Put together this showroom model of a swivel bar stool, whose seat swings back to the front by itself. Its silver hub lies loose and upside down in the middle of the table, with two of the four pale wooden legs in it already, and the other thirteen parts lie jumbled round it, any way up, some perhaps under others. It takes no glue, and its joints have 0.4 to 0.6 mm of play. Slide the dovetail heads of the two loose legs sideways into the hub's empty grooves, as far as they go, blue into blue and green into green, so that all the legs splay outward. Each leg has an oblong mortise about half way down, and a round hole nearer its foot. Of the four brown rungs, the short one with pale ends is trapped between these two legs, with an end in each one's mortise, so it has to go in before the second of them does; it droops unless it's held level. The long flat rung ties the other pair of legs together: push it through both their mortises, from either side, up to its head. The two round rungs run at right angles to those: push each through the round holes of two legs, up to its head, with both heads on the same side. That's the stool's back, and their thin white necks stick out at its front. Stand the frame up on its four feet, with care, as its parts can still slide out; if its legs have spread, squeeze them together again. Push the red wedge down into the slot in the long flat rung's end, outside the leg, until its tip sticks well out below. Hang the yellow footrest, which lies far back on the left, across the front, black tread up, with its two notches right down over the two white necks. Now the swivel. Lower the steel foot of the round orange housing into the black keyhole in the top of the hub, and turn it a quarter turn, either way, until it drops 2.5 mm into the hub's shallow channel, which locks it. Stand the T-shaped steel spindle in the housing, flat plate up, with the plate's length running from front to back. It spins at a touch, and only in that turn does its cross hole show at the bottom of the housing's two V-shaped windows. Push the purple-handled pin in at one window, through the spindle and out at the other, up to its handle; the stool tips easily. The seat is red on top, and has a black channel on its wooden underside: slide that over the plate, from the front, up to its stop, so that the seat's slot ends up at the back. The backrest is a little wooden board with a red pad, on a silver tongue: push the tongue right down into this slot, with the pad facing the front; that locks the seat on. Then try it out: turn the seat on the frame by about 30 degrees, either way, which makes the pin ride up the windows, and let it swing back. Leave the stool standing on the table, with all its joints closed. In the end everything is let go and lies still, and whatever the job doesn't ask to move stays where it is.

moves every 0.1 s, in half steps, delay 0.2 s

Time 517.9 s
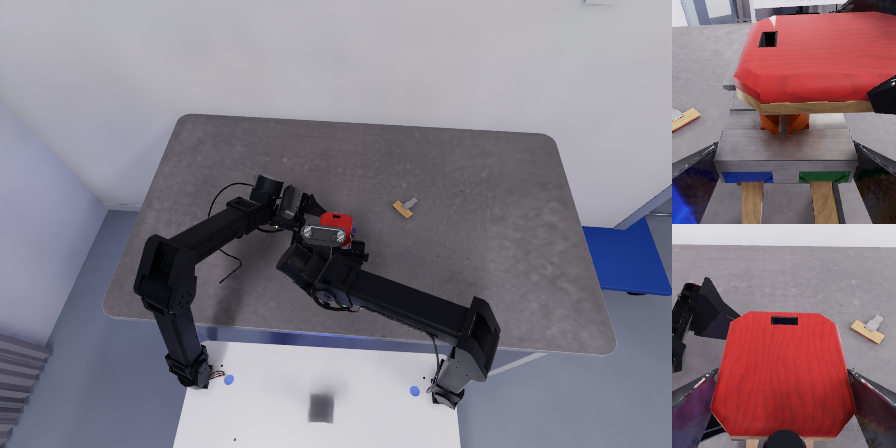C560 R497694353515547587599497485078 L495707361593535488487500401078

R496500504506500504490 L504498492
R498498504502498504490 L504498492
R498498504 L504498490
R498498504 L504500490
R496498504 L504498490
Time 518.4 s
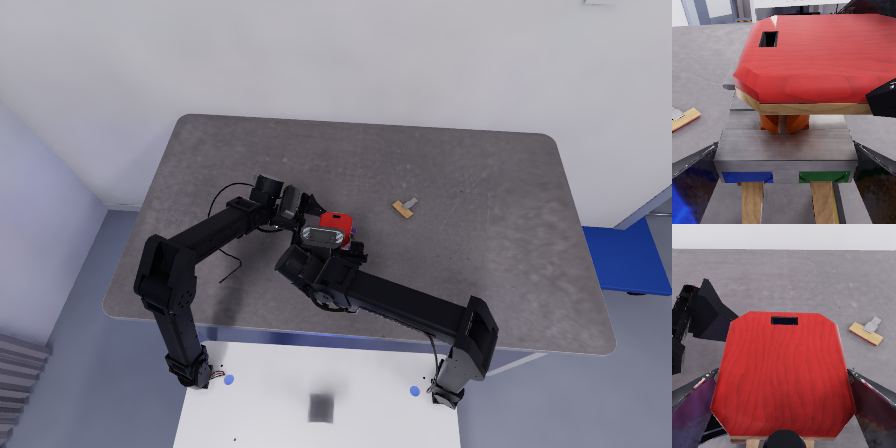C560 R497694354515546588599497485078 L495707361593535488487500401078

R496498504 L504498492
R498498504 L504498490
R498498502 L504498490
R496498502 L504498490
R496498504 L504498490
R498498502 L504498490
R498498502 L504498490
R496498502 L504498490
R496498502 L504498490
R498498502 L504498490
R496496500498500502490 L504498490
R494494496496502500490 L504498490
R496496496498500500490 L504498490
R500498496502496502490 L504498490
R498500496506496500490 L504500490
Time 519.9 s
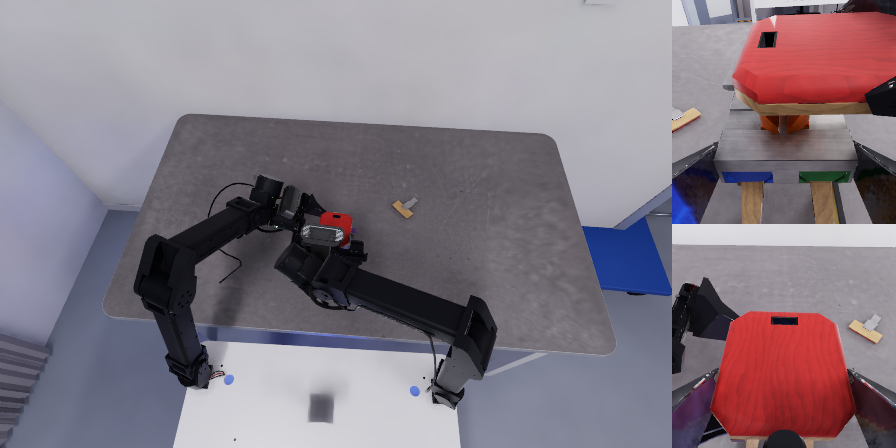C560 R497694354515547587599497484078 L495707361593535488487499401078

R494502496508498500490 L504500492
R492502498506502500490 L504498492
R490500500502504500490 L504498492
R492498502500506502490 L504498492
R492498502496506504490 L504498490
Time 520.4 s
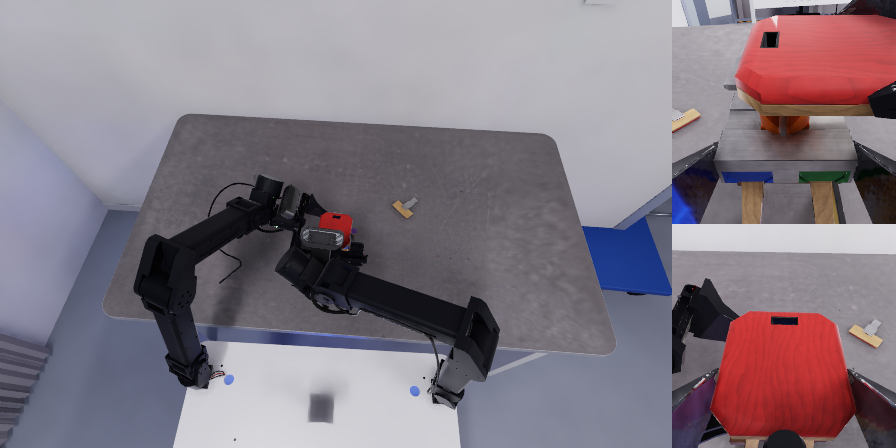C560 R497694353515544588599496485078 L495707361593535488487500401078

R496496502496502506490 L504498490
R498494500494498506490 L504498490
R498494500496494504490 L504498490
R500496500500492502490 L504498490
R498498498504494502490 L504498490
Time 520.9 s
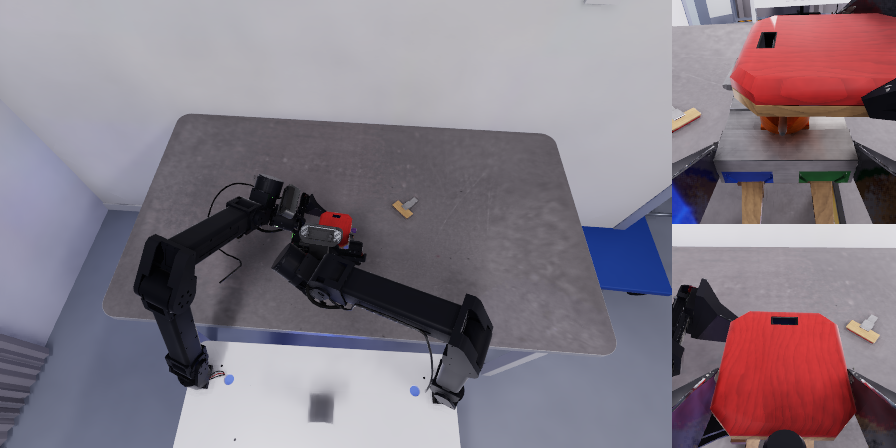C560 R497694354517547587598496483078 L495707361593535488487499401078

R498500498506496500490 L504498490
R494500500504500500490 L504498492
R492498500502504502490 L504498492
R494498500 L504498490
R494498500 L504498490
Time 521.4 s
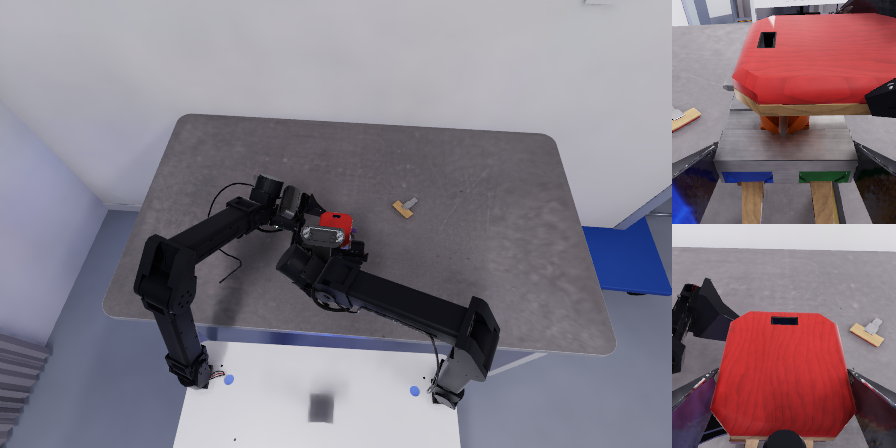C560 R497694354515546588599496485078 L495707361593535488487500401078

R494498500 L504498490
R494498500 L504498490
R494498500 L504498490
R494498500 L504498490
R494498500 L504498490
R494498500 L504498490
R494498500 L504498490
R494498500 L504498490
R494498500 L504498490
R494498500 L504498490
R494498500 L504498490
R496496498498500502490 L504498490
R496494498496500504490 L504498490
R492496498498502504490 L504498490
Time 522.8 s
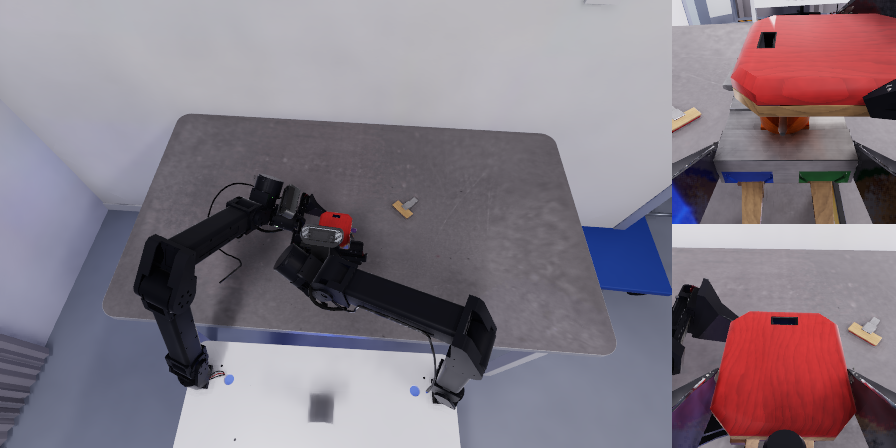C560 R497694354516546587599496484078 L495707361593535488487499401078

R490498498502504502490 L504498492
R490500498506504502490 L504498492
R492502498508500502490 L504498490
R496502500508496502490 L504498490
R498502500504492504490 L504498490
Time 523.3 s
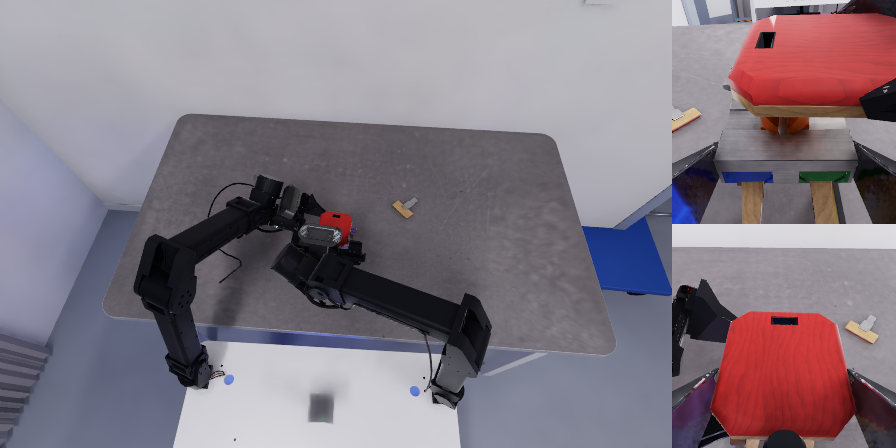C560 R497694354518546587598496482078 L495707361593535488487499401078

R498498500500492504490 L504498490
R500496502496494504490 L504498490
R496494502494498502490 L504498490
R494494502494502502490 L504498490
R492494500496506502490 L504498490
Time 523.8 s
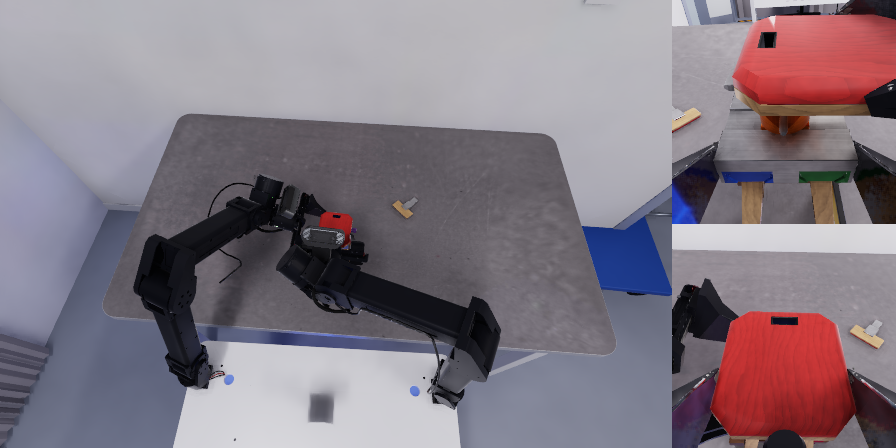C560 R497694354514546588599497486078 L495707361593535488487500401078

R490496500500506504490 L504498490
R490498500504506504490 L504498490
R490500500508504502490 L504498490
R496500500506498502490 L504498490
R498498502502496504490 L504498490
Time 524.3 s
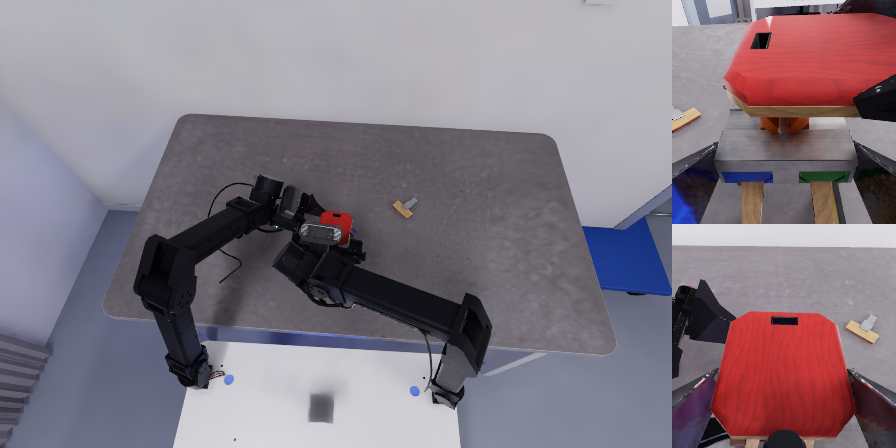C560 R497694354518546587598496482078 L495707361593535488487500401078

R496498500500496504490 L504498490
R496498500 L504498490
R496498500 L504498490
R496498500 L504498490
R494498500 L504498490
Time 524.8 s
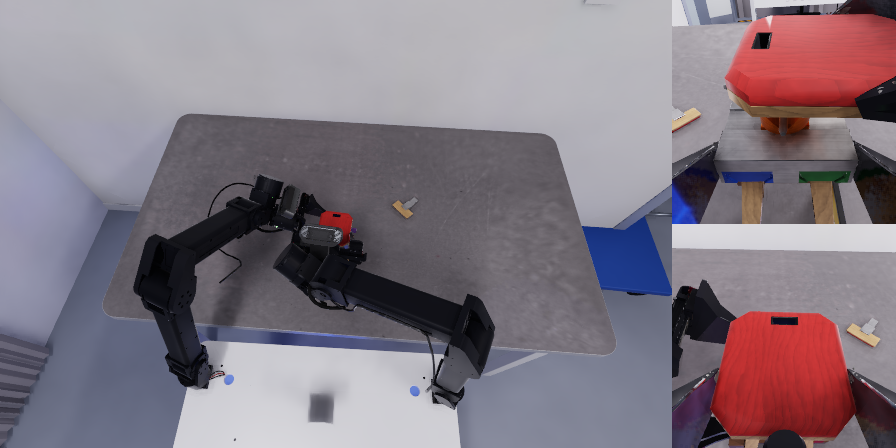C560 R497694354517545588599496483078 L495707361593535488487500401078

R494498500 L504500490
R496498500 L504498490
R496498500 L504498490
R496498500 L504498490
R496498500 L504498490
R496498500 L504498490
R496498500 L504498490
R496498500 L504498490
R496498504502498502490 L504498490
R496498508 L504498490
R497498514 L504498490
R499498518500498504490 L506498490
R501498514 L505498486496504498490
R501498512 L507498484496506498490
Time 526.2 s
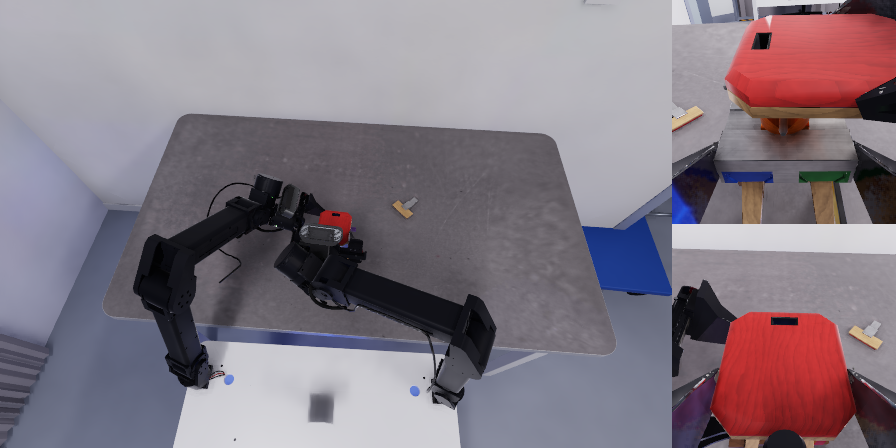C560 R497694355515545588599495485078 L494707362593535489488499401078

R500498510 L507498484496506498490
R500500510 L507498484496506498490
R500500510 L507498484496506496490
R500498510 L507498484496506496490
R500500508 L507498484496506496490
R500500508 L507498484496506498490
R500500508 L507498484496506498490
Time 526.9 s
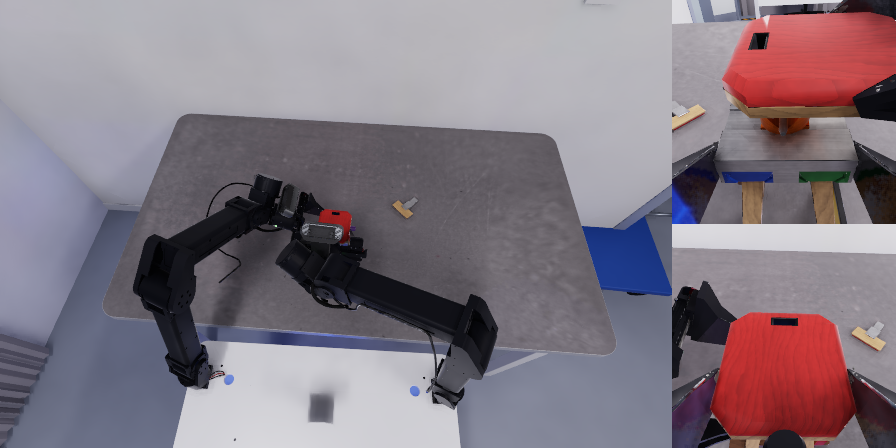C560 R497694356514546588599496486078 L494707362593535489489499401078

R500500508 L507498484496506498490
R500498508 L507498484496506498490
R500500508 L507498484496506498490
R500500508 L507498484496506496490
R500500508 L507498484496506496490
R500498508 L507498484496506496490
R500500508 L507498484496506498490
R498496502500500504490 L507498484496506498490
R494494496500498504490 L507498484496506498490
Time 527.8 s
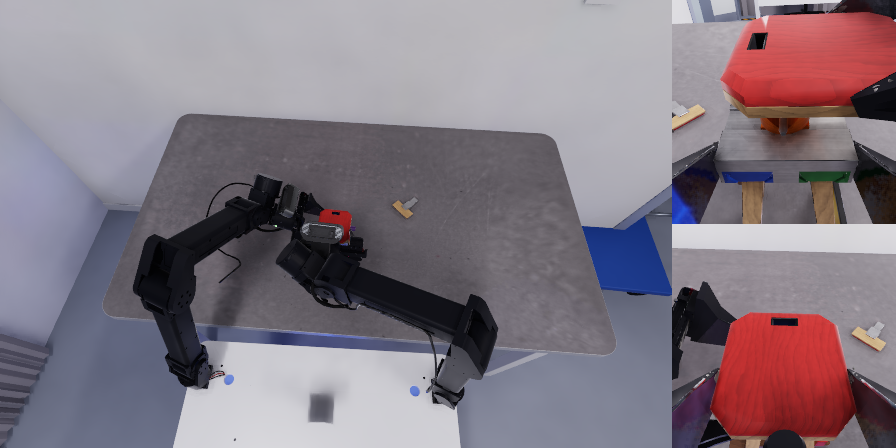C560 R497694356514546588599496486078 L494707362593535489489499401078

R496496496502494502490 L507498484496506496490
R500498498504492502490 L507498484496506496490
R496500500506494502490 L507498486498506498490
R494502500508498502490 L507498486496506498490
R492502502508502502490 L507498486496506498490
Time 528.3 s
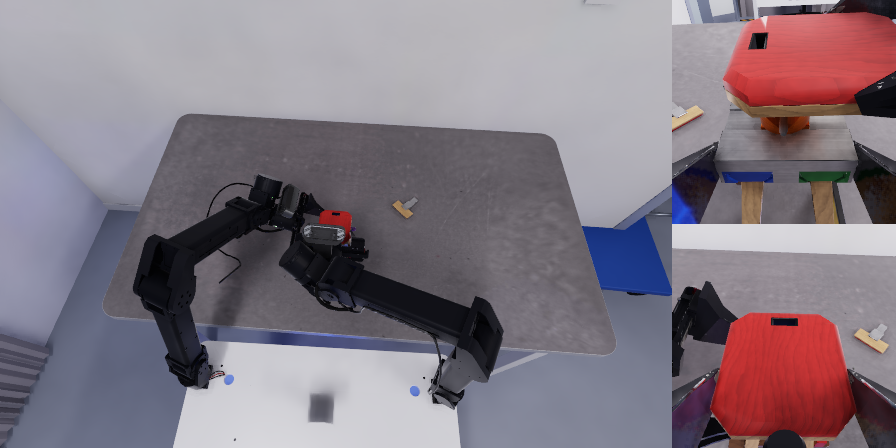C560 R497694355511544589599496489078 L494707362593535489488499401078

R488502503504506502490 L507498486496506496490
R488498505500508502490 L507498484496506496490
R490498504494506506490 L507498484496506496490
R494496502490500506490 L507498484496506496490
R496496500490496506490 L507498486496506498490
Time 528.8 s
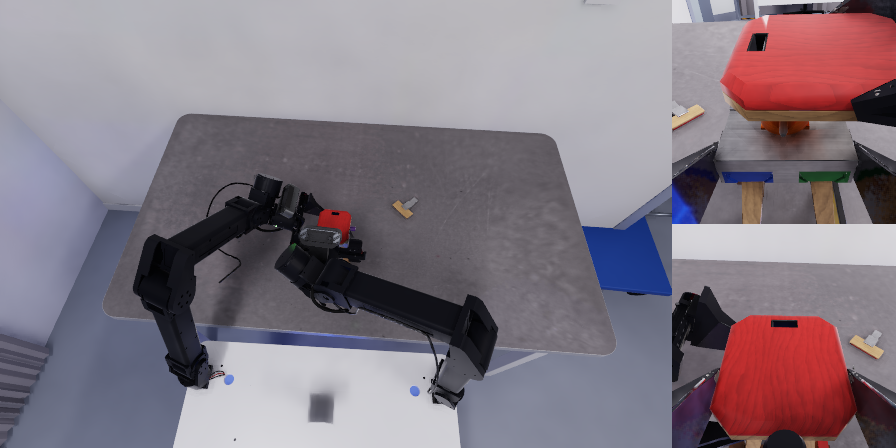C560 R497694356516541590599495485078 L494707362593535489489499401078

R498498498494492504490 L508498490
R496500494496488502490 L504500494
R494502492500488500490 L504500498
R494504492504490500490 L502498498
R490504494502496500490
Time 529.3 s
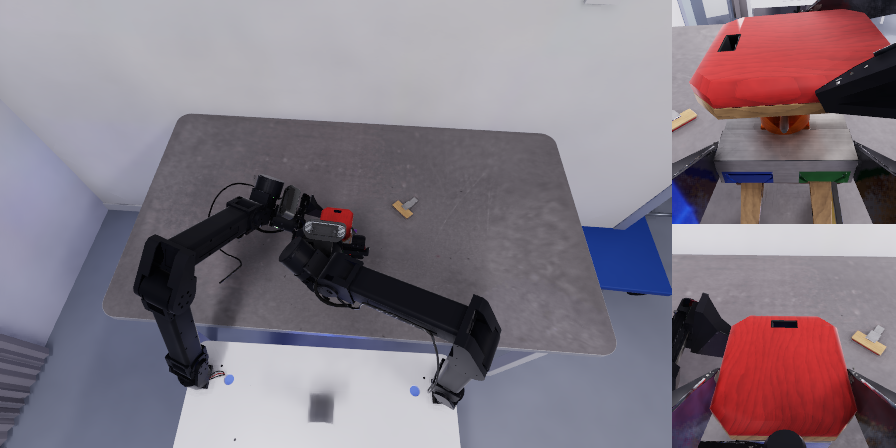C560 R498693357513544589599497486078 L495707360593535487486499401078

R488502495498502500490
R488502495
R490502494
R490502492
R490502492
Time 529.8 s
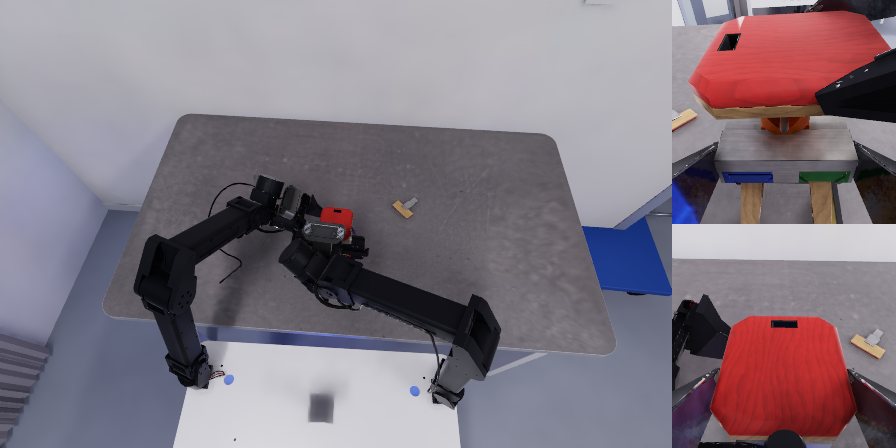C560 R498693358515542589599497485078 L495707360593535487486499401078

R490502492
R490502492
R490502494
R492502496
R492502496
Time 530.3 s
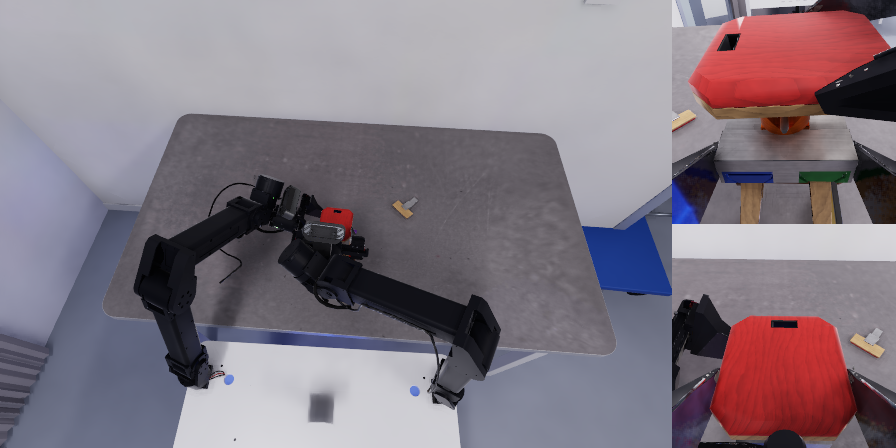C560 R498693357515542589599497485078 L495707360593535486485499401078

R492502496
R492502496
R492502496
R492502498
R492502498
R494502498
R494502498
R492502498
R494502498
R494502498
R496500502502498502490
R500498508506500500490
R500496510508500500490
R503498512508502502490
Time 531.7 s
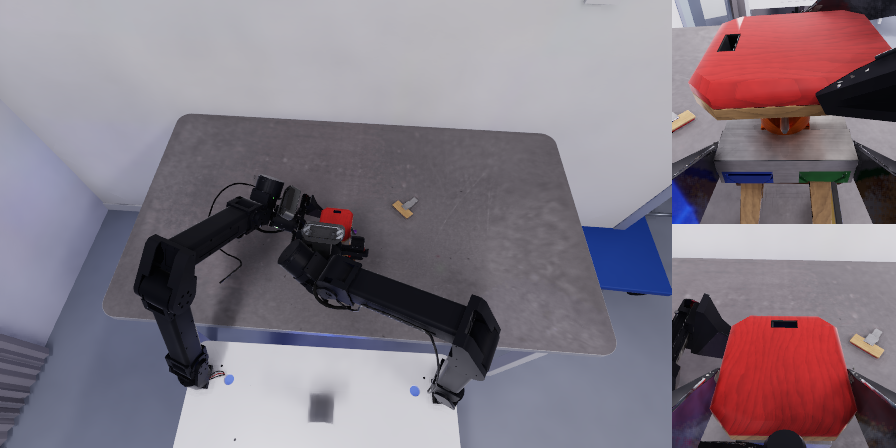C560 R498693357515542590599496485078 L495707360593535486485500401078

R507498516508504506490
R507498514506504506490 L504500496
R507496512504504504490 L504500496
R507496512504504504490 L504498494
R507496512504504504490 L504498494
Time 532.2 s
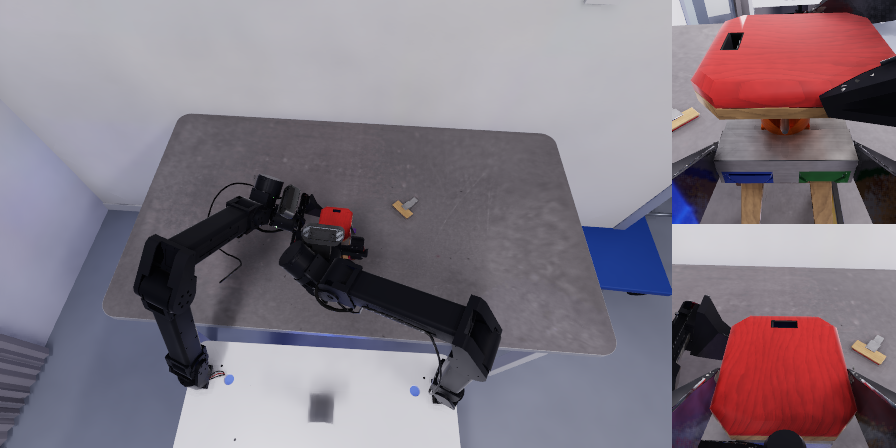C560 R498694358514539591599496486078 L494707361593535487487499401078

R507496512504504504490 L504498494
R506496510504504504490 L504498494
R506496510504504504490 L504498494
R506496510504504504490 L504498492
R506496510504504504490 L504498492
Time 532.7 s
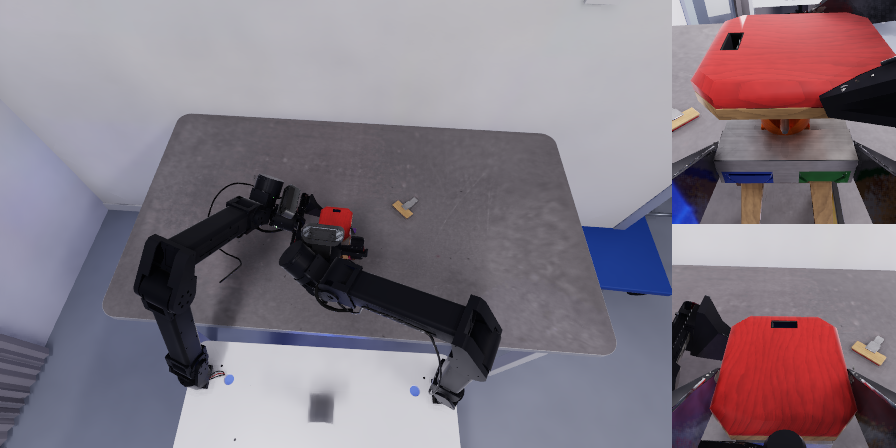C560 R498694358514539591599496486078 L494707361593535487487499401078

R506496510502504504490 L504498492
R506496510502504504490 L504498494
R506496510502504504490 L504498492
R506498510502504504490 L504498492
R506498510502504504514 L504498492
R506496510502504504511 L504498492
R506498510502504504509 L504498494
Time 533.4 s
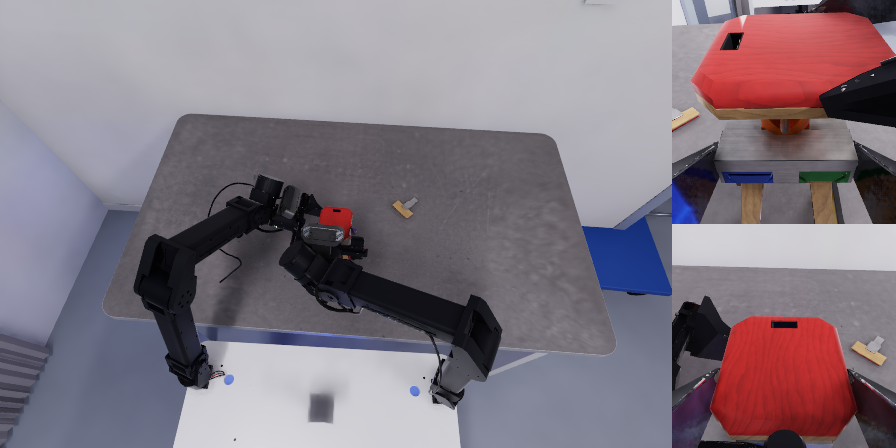C560 R498694358514538591599496486078 L494707361593535487487499401078

R512504503
R512506501500502494500
R510506502500502492500
R510506500500502494500
R508504500500502494500
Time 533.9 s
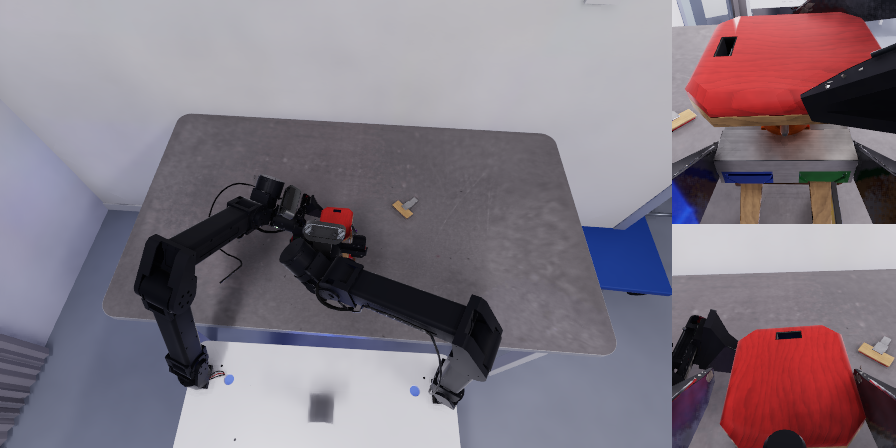C560 R497692359513537592599501485087 L495707360593535486486499401078

R508504500
R506504500
R506502500
R506502500
R504500500
hold
